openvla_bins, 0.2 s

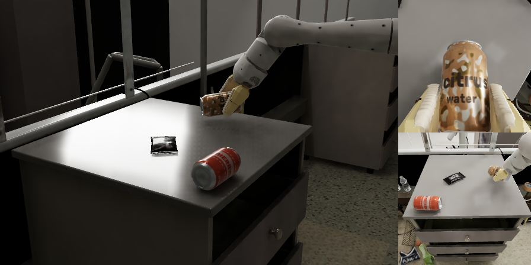R 70 -84 1400, -58 71 40, -16 -58 80, 67. Camera 448, 0 -94 -34

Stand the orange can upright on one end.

125 124 118 165 109 105 94
